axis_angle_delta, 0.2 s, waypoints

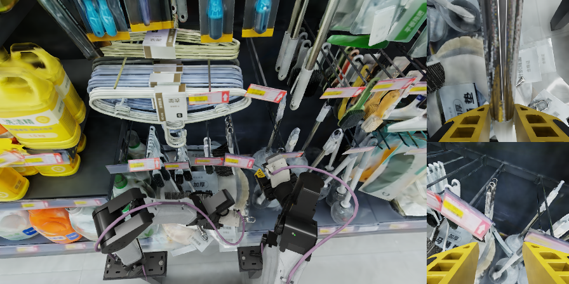R 192 -212 585, 91 21 -36, 31 -92 24, 43. L 153 -74 300, 23 -35 -91, -94 17 -31, 21. Camera -161 -26 1245, 57 -3 -82, -6 -100 0

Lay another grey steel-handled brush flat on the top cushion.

right position: 0.0 0.0 0.0; rotation: -0.19 0.22 0.96 0.1; gripper: 4.4
left position: -0.7 5.1 -6.3; rotation: 0.48 0.00 -0.88 28.3; gripper: 0.0
